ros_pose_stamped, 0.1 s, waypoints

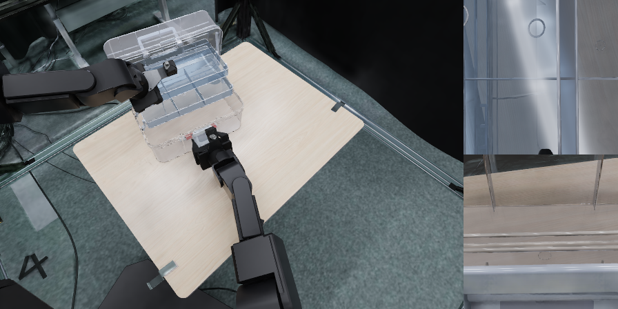R 552 141 64, 55 80 -23, 82 -57 0, 67. L 538 267 205, 55 6 -83, -52 -75 -40, 0. Camera 182 -137 744, 45 22 -86, 45 -89 0
right_pose: {position: {x: 0.5519, y: 0.1405, z: 0.0636}, orientation: {x: -0.695, y: -0.365, z: -0.548, w: 0.290}}
right_gripper: {position: 0.0665}
left_pose: {position: {x: 0.5376, y: 0.2668, z: 0.2051}, orientation: {x: -0.900, y: 0.327, z: -0.260, w: 0.128}}
left_gripper: {position: 0.0000}

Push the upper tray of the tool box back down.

right_pose: {position: {x: 0.5519, y: 0.1405, z: 0.0596}, orientation: {x: -0.708, y: -0.365, z: -0.536, w: 0.278}}
right_gripper: {position: 0.0556}
left_pose: {position: {x: 0.5361, y: 0.2635, z: 0.2064}, orientation: {x: -0.901, y: 0.326, z: -0.259, w: 0.118}}
